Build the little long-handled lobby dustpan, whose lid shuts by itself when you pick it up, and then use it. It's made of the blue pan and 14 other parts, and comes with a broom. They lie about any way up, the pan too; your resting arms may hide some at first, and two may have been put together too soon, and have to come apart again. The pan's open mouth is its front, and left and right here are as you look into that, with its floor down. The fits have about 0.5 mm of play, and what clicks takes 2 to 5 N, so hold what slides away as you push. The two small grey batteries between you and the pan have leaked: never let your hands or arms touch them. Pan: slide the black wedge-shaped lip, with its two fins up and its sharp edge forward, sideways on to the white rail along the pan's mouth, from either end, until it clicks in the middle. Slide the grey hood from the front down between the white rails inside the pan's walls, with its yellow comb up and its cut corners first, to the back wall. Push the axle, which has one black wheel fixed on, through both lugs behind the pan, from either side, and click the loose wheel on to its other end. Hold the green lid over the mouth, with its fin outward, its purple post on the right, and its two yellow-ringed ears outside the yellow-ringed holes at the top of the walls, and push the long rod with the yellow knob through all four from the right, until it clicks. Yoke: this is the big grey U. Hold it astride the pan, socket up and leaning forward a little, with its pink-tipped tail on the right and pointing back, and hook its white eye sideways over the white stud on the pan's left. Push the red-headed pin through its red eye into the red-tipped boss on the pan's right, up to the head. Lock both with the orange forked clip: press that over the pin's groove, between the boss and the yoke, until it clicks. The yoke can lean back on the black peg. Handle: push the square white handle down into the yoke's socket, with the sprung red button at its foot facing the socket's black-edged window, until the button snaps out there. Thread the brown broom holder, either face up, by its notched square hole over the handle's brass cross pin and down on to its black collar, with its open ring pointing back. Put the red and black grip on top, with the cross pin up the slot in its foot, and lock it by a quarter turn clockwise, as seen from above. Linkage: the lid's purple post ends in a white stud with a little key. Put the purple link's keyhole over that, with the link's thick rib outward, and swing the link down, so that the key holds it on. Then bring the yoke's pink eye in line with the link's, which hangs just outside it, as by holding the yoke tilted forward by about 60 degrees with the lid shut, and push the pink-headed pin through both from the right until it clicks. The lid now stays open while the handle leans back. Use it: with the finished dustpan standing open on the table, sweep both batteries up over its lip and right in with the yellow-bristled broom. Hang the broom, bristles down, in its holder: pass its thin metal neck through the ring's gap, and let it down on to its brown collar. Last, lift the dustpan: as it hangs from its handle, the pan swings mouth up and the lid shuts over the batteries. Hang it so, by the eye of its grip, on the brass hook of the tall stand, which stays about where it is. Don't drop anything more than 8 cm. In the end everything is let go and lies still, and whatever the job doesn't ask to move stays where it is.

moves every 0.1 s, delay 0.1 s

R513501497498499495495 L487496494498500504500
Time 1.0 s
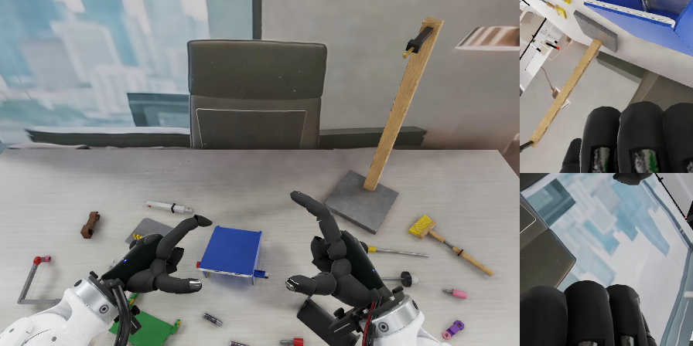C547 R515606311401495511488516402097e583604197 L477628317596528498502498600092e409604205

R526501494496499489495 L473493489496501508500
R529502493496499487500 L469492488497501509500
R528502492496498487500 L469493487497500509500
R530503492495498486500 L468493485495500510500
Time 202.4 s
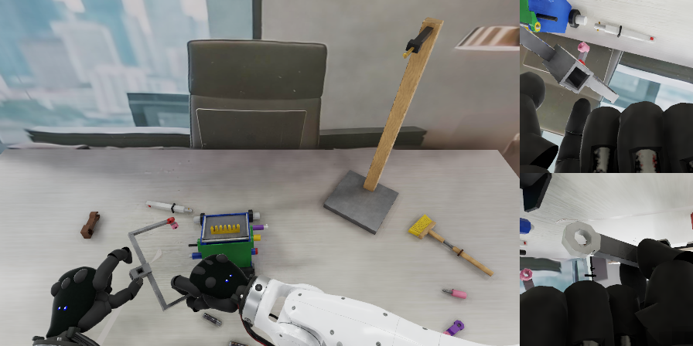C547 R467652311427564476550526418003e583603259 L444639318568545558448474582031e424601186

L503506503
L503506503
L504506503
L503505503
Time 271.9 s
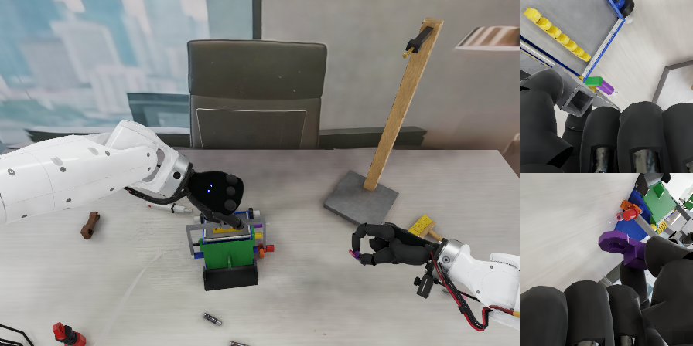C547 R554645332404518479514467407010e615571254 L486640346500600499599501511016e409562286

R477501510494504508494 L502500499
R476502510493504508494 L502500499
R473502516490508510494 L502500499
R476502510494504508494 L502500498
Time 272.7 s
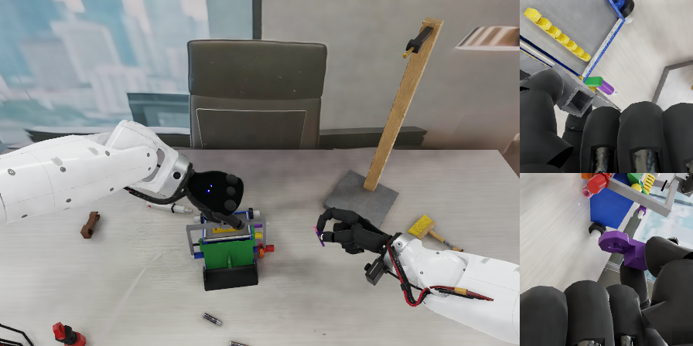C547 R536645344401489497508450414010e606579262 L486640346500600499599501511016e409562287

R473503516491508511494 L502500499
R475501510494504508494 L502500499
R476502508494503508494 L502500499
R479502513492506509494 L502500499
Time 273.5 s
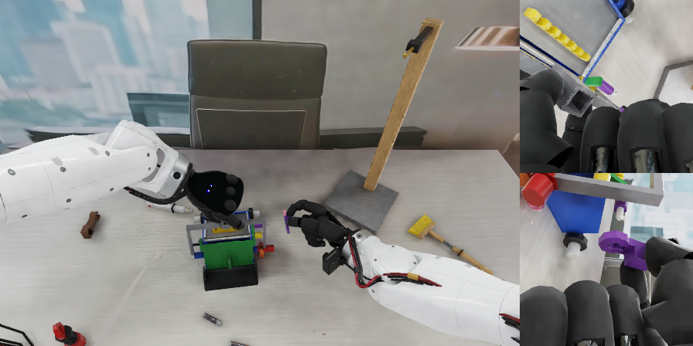C547 R521645354406469515509437423010e597587266 L486640346500600499599501511016e409562287

R487501505496502504494 L502500499
R489501504497502504494 L502500499
R491502503497502503494 L502500499
R491503502497501503494 L502500499
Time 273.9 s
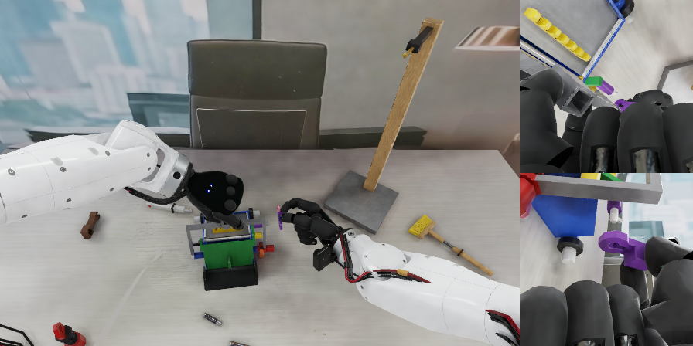C547 R517645356408465520509434425010e594589267 L486640346500600499599501511016e409562287

R492502502498501503494 L502500499
R492502502498501503494 L502500499
R493501502498501502494 L502500498
R495501500 L502500498
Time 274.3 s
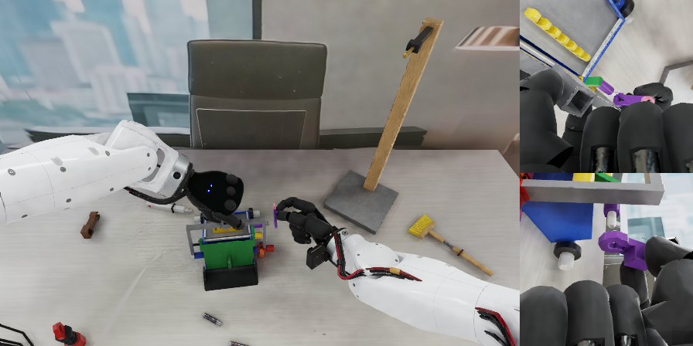C547 R515645358410462523510432427010e592590268 L486640346500600499599501511016e409562287

R497501499 L502500499
R498501499 L502500499
R498501498 L502500499
R498501498 L502500499
R499501499 L502500499
L502500499
L502500499
L502500498
L502500498
L502500499
L502500499
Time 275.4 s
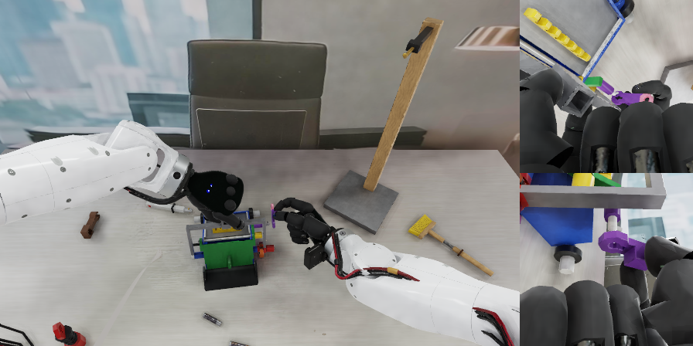C547 R514645358410462523510432428009e591590268 L486640346500600499599501511016e409562287

L502500499
R498501500499501500494 L502500499
R496501501498502500494 L502500499
R496500500 L502500499
R497499500 L502500499
L502500498
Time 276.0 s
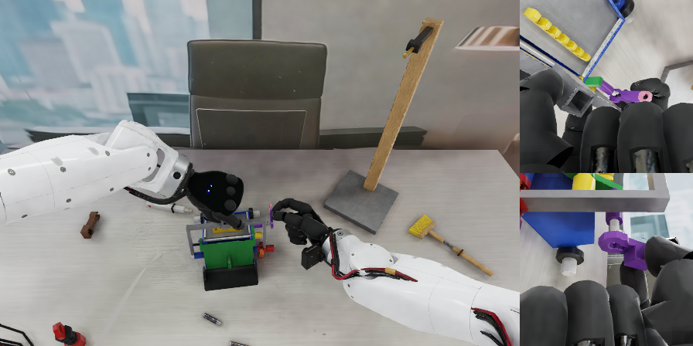C547 R513646358411463525509431429009e591591268 L486640346500600499599501511016e409562287

L502500498
L502500499
L502500499
L502500499
L502500499
L502500499
L502500499
L502500499
L502500499
L502500498
R499500500 L502500498
R498500500 L502500499
R496500500 L502500499
R496500499 L502500499
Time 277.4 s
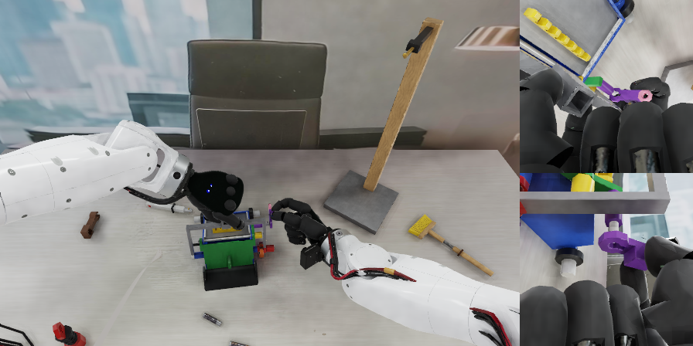C547 R512646358411462526509430429009e591591268 L486640346500600499599501511016e409562287

R496500499 L502500499
R496500499 L502500499
R496500499 L502500499
R498500499 L502500499
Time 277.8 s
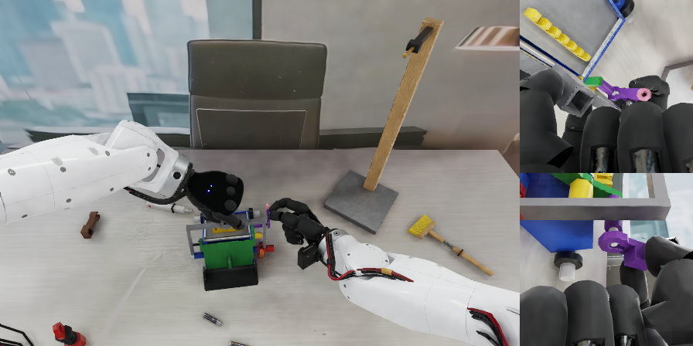C547 R511646358411462526509431429009e590591268 L486640346500600499599501511016e409562287

L502500499
L502500499
L502500499
L502500498
L502500498
L502500499
L502500499
L502500499
L502500499
L502500499
L502500499
R499500500 L502500499
R497500499 L502500499
R496501499 L502500499
R496501499 L502500499
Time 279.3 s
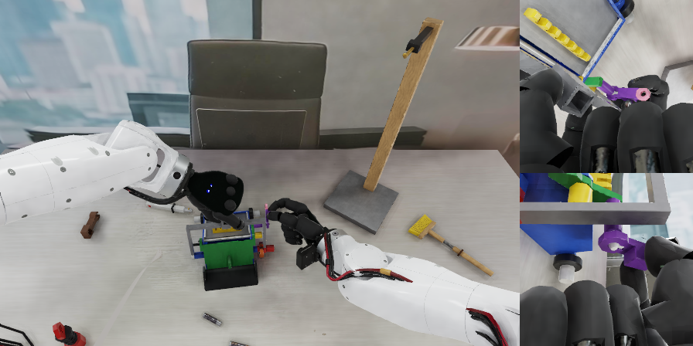C547 R510646358411462525509431429009e590591269 L486640346500600499599501511016e409562287

R497500500 L502500498
L502500498
L502500499
L502500499
L502500499
L502500499
L502500499
L502500499
L502500499
L502500499
L502500499
L502500499
L502500498
L502500498
L502500499
R500502501493500499494 L502500499
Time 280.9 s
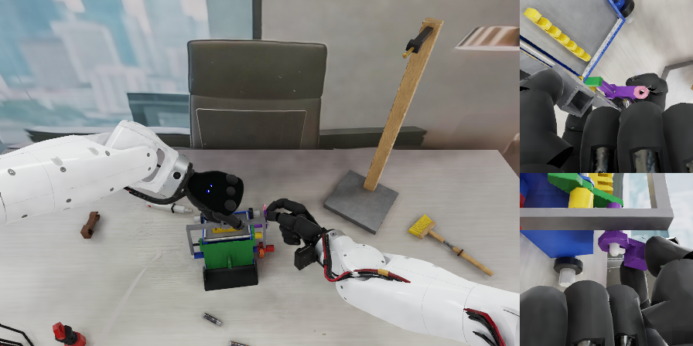C547 R510646357411462526509430429009e590591269 L486640346500600499599501511016e409562287

R500503502485499499494 L502500499
R499502502483499499494 L502500499
R500502502483499498494 L502500499
R500502501482499498494 L502500499
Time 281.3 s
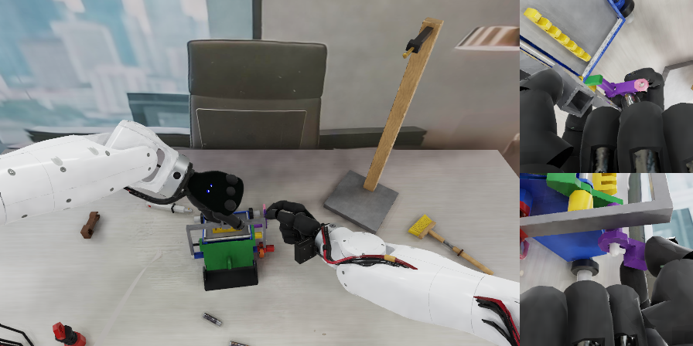C547 R509647359410470533507417445009e592588270 L486640346500600499599501511016e409562287

R500502501482499499494 L502500499
R500502501482500499494 L502500499
R500503501482500498494 L502500499
R499503501483499498494 L502500499
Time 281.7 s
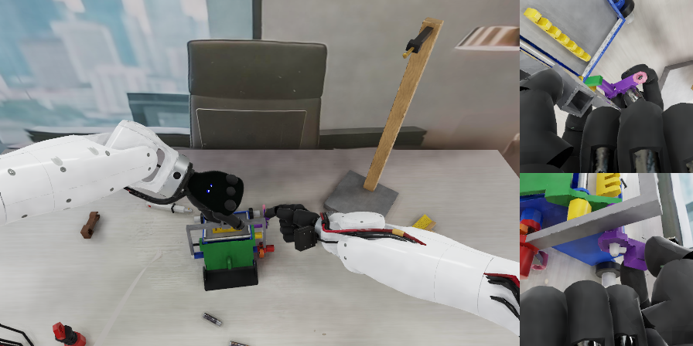C547 R509649359410483539505405469009e593584272 L486640346500600499599501510016e409562287

R499503501483500498494 L502500499
R500503501482500498494 L502500499
R499504501482500499494 L502500499
R499504502482500499494 L502500499
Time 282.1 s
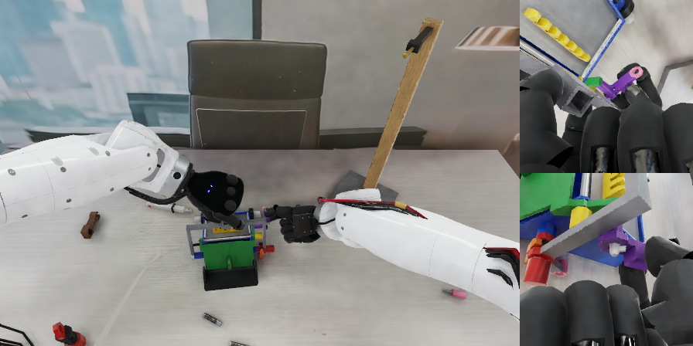C547 R509651359409496542502400496009e591582276 L486640346500600499599501510016e409562287

R499504501482500498494 L502500499
R499504501483500498494 L502500499
R499504501483500498494 L502500499
R499504500482500498494 L502500499
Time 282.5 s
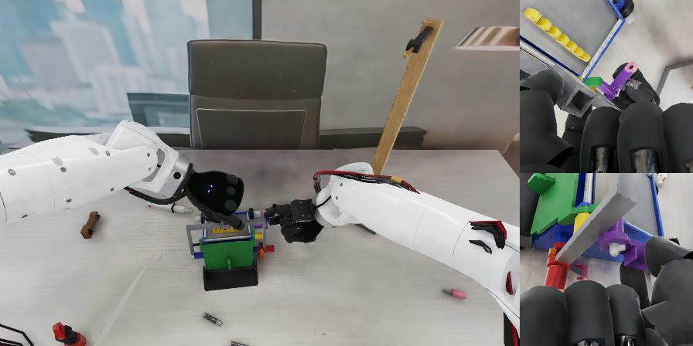C547 R509653359409510541499402522009e585580281 L486640346500600499599501510016e409562287

R499504500482500498494
R499502500490500499514
R500500499498500500508e497489507
R500499499500500500513e502490505
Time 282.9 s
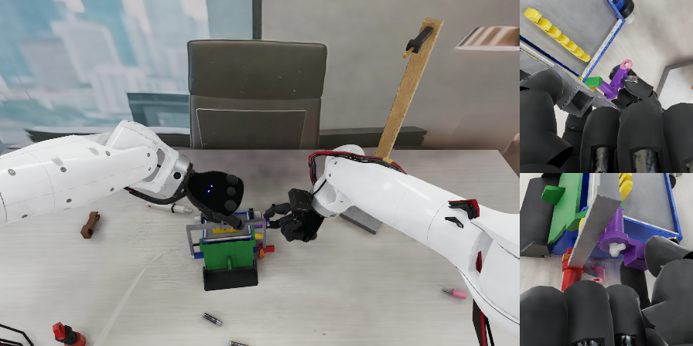C547 R509654358409519538498409541011e578579286 L486640346500600499599501510016e409562287

R505500502500500498510
R505499503500501500505
R504500502
R503500502
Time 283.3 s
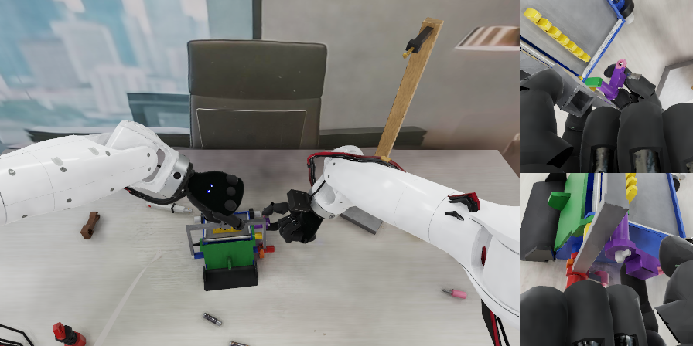C547 R508654358409519537498409541021e578577287 L486640346500600499599501510016e409562287

R503500501
R508499499
R512498498
R515497496
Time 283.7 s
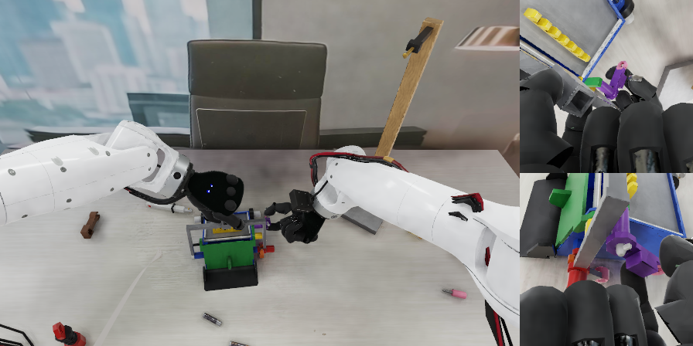C547 R510654358409519537498409541021e580576286 L486640346500600499599501510016e409562287

R514497495
R513498496e511487500
R510498497e509486502
R510498498
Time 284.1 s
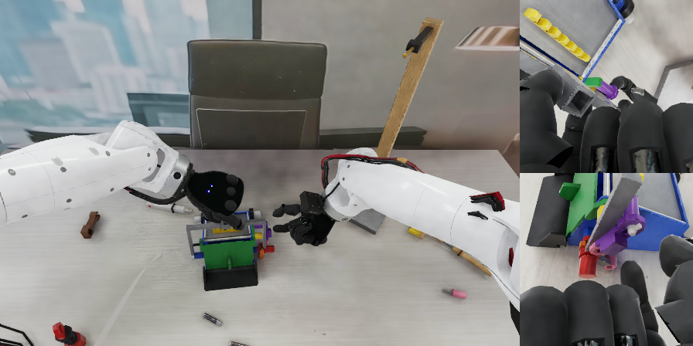C547 R515653356409519538498409541021e584574285 L486640346500600499599501510016e409562287

R508497498
R507498497
R507498497
R505499498e504489502
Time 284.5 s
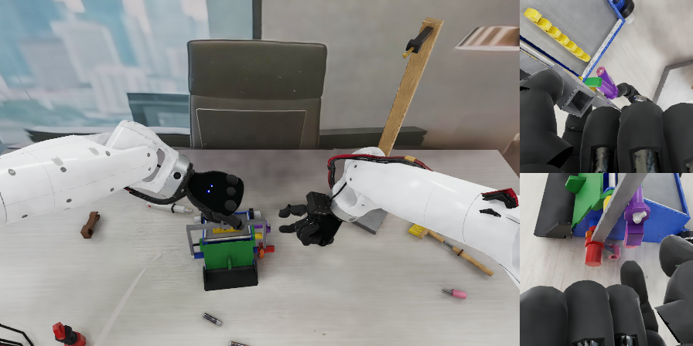C547 R518652355409519537498409541021e587572285 L486640346500600499599501510016e409562287

R503499499e501490504
R502499500
R499498501
hold
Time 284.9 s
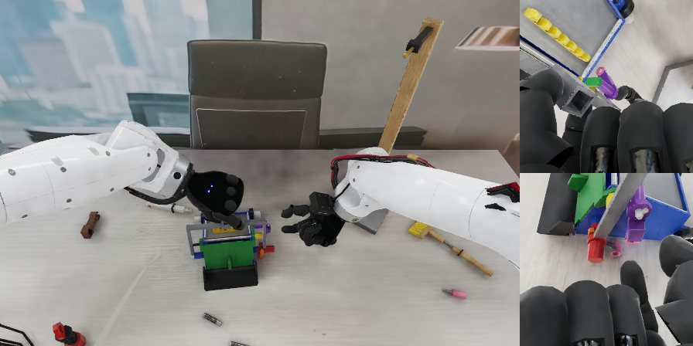C547 R519652354409519538498409541021e587569285 L486640346500600499599501510016e409562287

hold
hold
hold
hold
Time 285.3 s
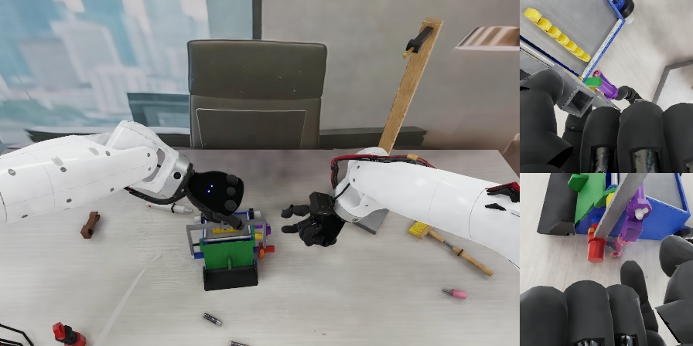C547 R519652354409519538498409541021e587569285 L486640346500600499599501510016e409562287

hold
hold
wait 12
R504480500
R507460500
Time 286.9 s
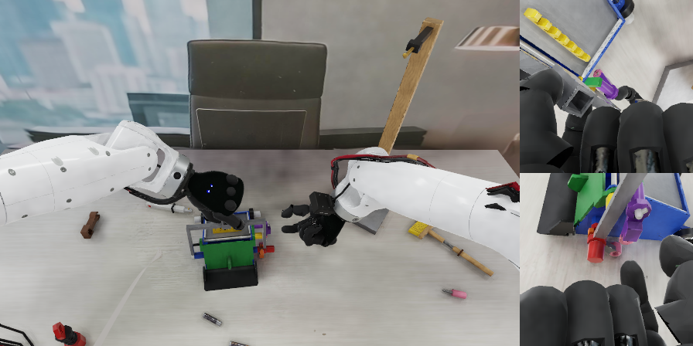C547 R519651354409519537498409541021e588568285 L486640346500600499599501510016e409562287

R510448503
R510448503
R510448502502500500506e517466495
R510448502502500499506e514464495
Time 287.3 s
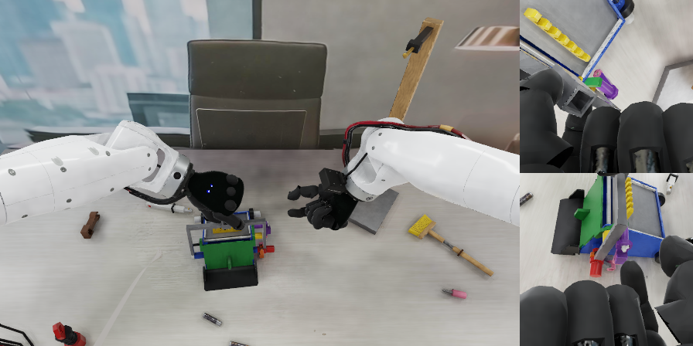C547 R522633354409519537498409542022e595560283 L486640346500600499599501510016e409562287

R508468503
R504488502
R501501498
R501501499
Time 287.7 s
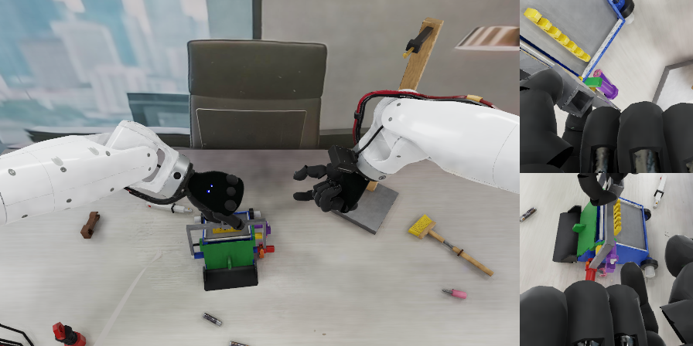C547 R524622355409519538497408540026e599552282 L486640346500600499599501510016e409562287

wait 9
R501501500e500501500
R503504501e500503499
R506508503502501499500e501506498
R509513505504502497500e502508497
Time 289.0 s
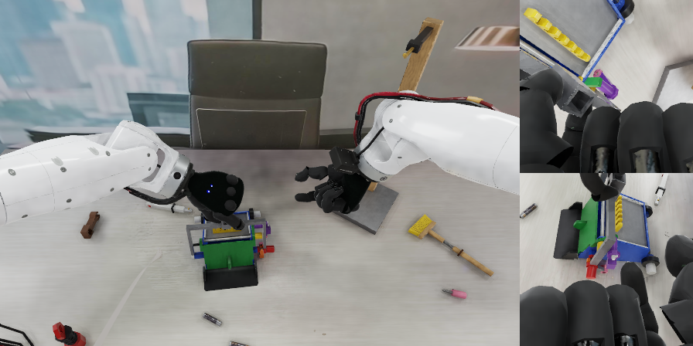C547 R525623355410520538496408539026e599552282 L486640346500600499599501510016e409562287

R512516507505502496500e503510496
R515520507506503495500e504513495
R519523509507504495500e505514493
R523525508507504494500e505516491
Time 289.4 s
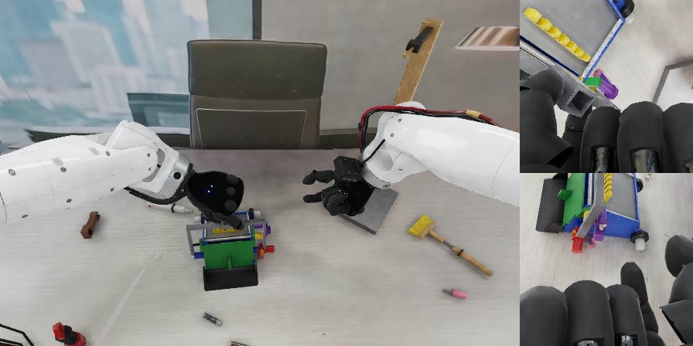C547 R531630359413523543491405531026e600557280 L486640346500600499599501510016e409562287

R527527509508504493500e506518490
R531528509510504492500e506519488
R535529508510505491500e507519486
R539529507511505490500e507519485
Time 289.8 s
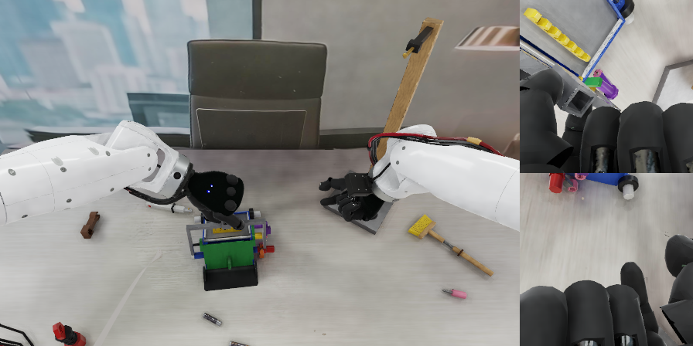C547 R543640364418526551480404518026e603563276 L486640346500600499599501510016e409562287

R542528506512504488500e507519483
R546527504512504487500e508519481
R548525502512504487500e508519479
R551524498512503487500e508518478
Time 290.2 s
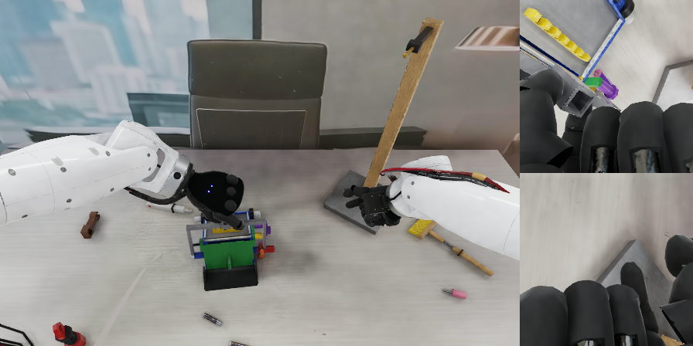C547 R561650368426529560463407500026e606570269 L486640346500600499599501510016e409562287

R552521495513502486500e508516476
R553518492513501484500e509514475
R552515489512500483500e508513475
R550511486512498483500e508511474
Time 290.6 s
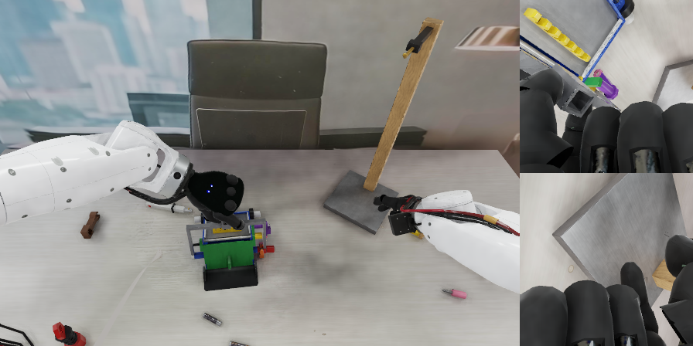C547 R582656368433532568443420481026e609576260 L486640346500600499599501510016e409562287

R548508483512497483500e508509473
R546506480511496482500e508506473
R542504478510494482500e508504474
R537502476509491482500e507502474
